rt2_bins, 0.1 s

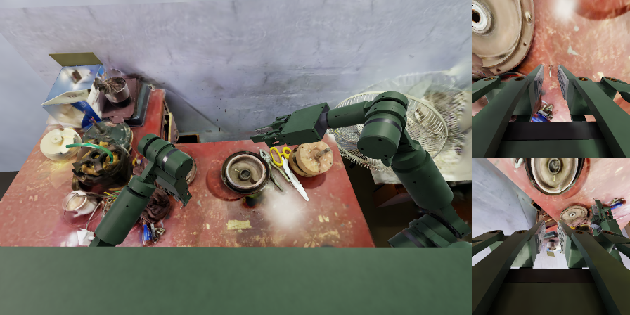R 530 -69 272, 35 61 -71, -86 50 0, 22. L 412 193 46, 1 0 -100, -53 -85 0, 24. Base. Head 0 58. Camera 115 -3 811, 53 0 -85, 0 -100 0

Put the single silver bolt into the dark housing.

0 128 128 128 128 128 128 189 128 128 124 128 128 128 177 128 128 128 128 128
